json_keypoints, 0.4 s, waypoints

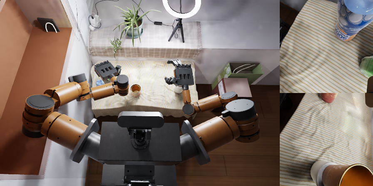R 485 -210 231, 31 49 -81, -89 46 -6, 99, tips -94 -62 158, -139 -166 150, -115 -187 147, -37 -90 42, -19 -109 34. L 547 261 100, 0 -1 -100, 31 95 -1, 58, tips -92 71 151, -119 144 149, -82 148 151, -37 90 41, -19 109 34. Camera -221 3 1391, 42 0 -91, 1 -100 1
{"right": {"points": [447.2, -269.2, 328.4, 537.4, -237.2, 234.6, 431.8, -182.4, 227.4], "thumb": [-93.9, -62.4, 158.1], "index": [-139.3, -166.4, 149.6], "middle": [-115.3, -187.4, 147.2], "ring": [-37.3, -90.1, 42.4], "little": [-19.4, -109.2, 33.6]}, "left": {"points": [546.9, 262.7, 220.2, 559.3, 298.4, 99.8, 535.2, 224.2, 100.6], "thumb": [-92.4, 70.8, 151.4], "index": [-119.3, 143.6, 149.4], "middle": [-82.4, 147.7, 150.8], "ring": [-37.1, 90.4, 41.5], "little": [-18.7, 109.0, 33.5]}}

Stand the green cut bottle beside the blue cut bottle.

{"right": {"points": [447.3, -269.1, 328.3, 537.4, -237.2, 234.5, 431.8, -182.4, 227.4], "thumb": [-93.1, -62.7, 157.9], "index": [-140.0, -167.1, 149.3], "middle": [-115.8, -188.0, 147.0], "ring": [-37.2, -90.1, 42.6], "little": [-19.2, -109.3, 34.4]}, "left": {"points": [546.3, 262.3, 216.7, 562.7, 311.8, 96.1, 529.7, 210.1, 97.3], "thumb": [-93.9, 65.8, 155.6], "index": [-130.8, 158.7, 153.1], "middle": [-104.0, 175.5, 150.6], "ring": [-37.2, 90.4, 41.2]}}
